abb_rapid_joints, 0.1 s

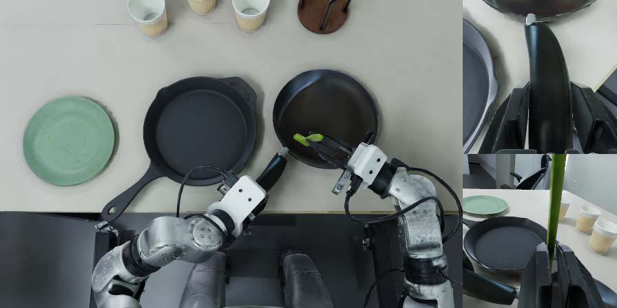R joints -18 -40 -3 -10 35 13 50, 317 -101 163, 53 84 -7, 84 -52 16, 6. L joints -35 31 -29 -36 -80 72 44, 247 -15 66, 54 -54 -65, -70 -71 0, 31. Camera 149 8 865, 20 3 -98, 0 -100 -3
T_ROB_R: MoveAbsJ [-17.8,-39.7,-2.9,-9.6,35.2,13.1,50.0], vmax, fine, tool0;
T_ROB_R: g_MoveTo 5.5;
T_ROB_L: MoveAbsJ [-34.8,31.2,-28.7,-35.6,-79.6,71.7,44.0], vmax, fine, tool0;
T_ROB_L: g_MoveTo 31.0;

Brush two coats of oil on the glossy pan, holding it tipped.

T_ROB_R: MoveAbsJ [-19.9,-38.0,-0.9,-5.7,33.5,10.1,52.2], vmax, fine, tool0;
T_ROB_R: g_MoveTo 0.0;
T_ROB_L: g_MoveTo 0.0;
